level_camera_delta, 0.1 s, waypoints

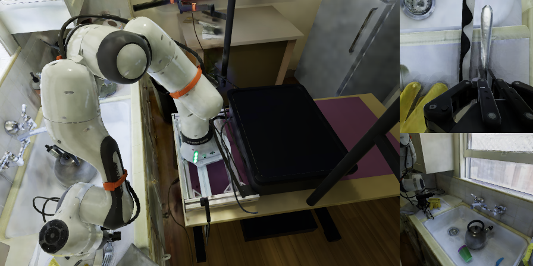R -324 867 244, 1 97 25, 99 -4 13, 9. Camera 1058, 0 76 65, 100 0 0

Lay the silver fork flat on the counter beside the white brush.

R501497502501500501491
